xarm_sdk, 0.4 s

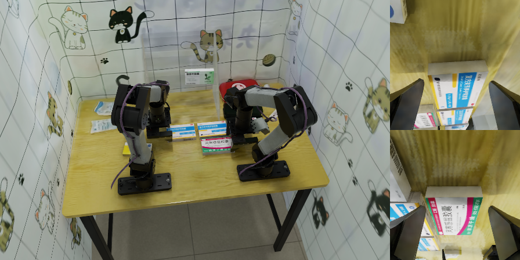R 146 -133 36, -1 0 -100, -100 1 1, 86. L 234 123 37, 11 1 -99, 99 1 11, 87. Camera -692 134 1069, 66 -9 -74, -13 -99 0
right.set_servo_cartesian([145.9, -132.6, 36.3, 179.6, -0.2, -90.7])
right.set_gripper_position(844)
left.set_servo_cartesian([233.6, 122.9, 37.1, 173.4, -0.2, 90.6])
left.set_gripper_position(847)

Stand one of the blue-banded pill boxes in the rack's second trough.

right.set_servo_cartesian([146.0, -132.0, 30.6, 179.7, -0.2, -90.7])
right.set_gripper_position(850)
left.set_servo_cartesian([239.2, 122.7, 26.5, 173.7, -0.1, 90.0])
left.set_gripper_position(850)
